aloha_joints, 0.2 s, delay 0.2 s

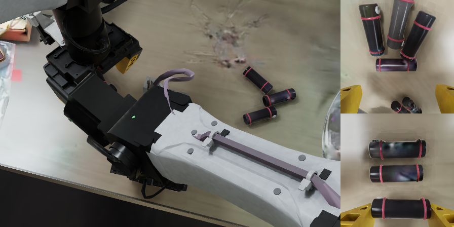R joints 63 117 84 -52 14 63, 213 39 32, 24 -3 -97, -1 -100 2, 50. L joints -23 110 80 -63 8 -80, 308 146 58, -8 -11 -99, 84 -54 -1, 74. Camera 2 0 703, 40 5 -92, 21 -98 4
[-0.397, 1.913, 1.400, -1.097, 0.144, -1.395, 0.79, 1.100, 2.040, 1.462, -0.908, 0.238, 1.105, 0.54]

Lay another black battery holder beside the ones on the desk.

[-0.401, 1.905, 1.344, -1.041, 0.140, -1.390, 0.78, 1.103, 2.038, 1.440, -0.875, 0.242, 1.092, 0.43]
